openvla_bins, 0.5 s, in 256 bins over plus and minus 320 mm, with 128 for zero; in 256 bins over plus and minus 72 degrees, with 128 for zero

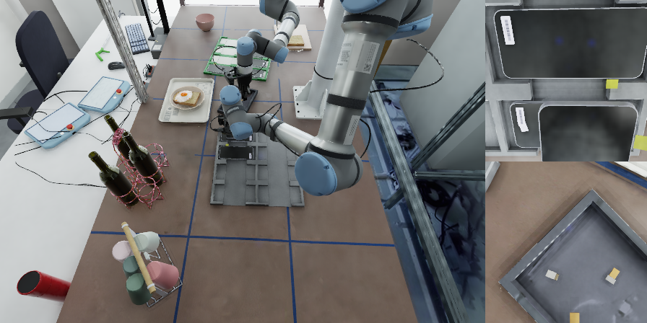R 10 -347 1382, 0 58 82, -43 -74 52, 12. L -37 -170 1232, 2 25 97, -100 -4 3, 76. Camera 995, -1 -58 -82

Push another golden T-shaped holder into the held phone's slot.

123 140 110 128 83 64 32 128 128 128 128 128 128 105
